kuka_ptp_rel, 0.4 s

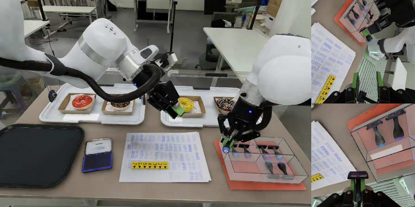R joints 43 -33 -23 -155 2 122 50, 308 -245 111, -14 20 -97, -45 -89 -12, 12. L joints -23 0 -13 -122 -61 113 39, 338 -69 212, -41 -70 -58, -48 -38 79, 38. Camera -65 3 573, 78 -1 -63, 1 -100 3

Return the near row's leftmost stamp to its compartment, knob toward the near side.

R: PTP_REL {A1 -2.45, A2 -5.40, A3 1.66, A4 -5.51, A5 -9.72, A6 0.57, A7 -7.67}
R: GRIP(0.3)
L: GRIP(38.0)
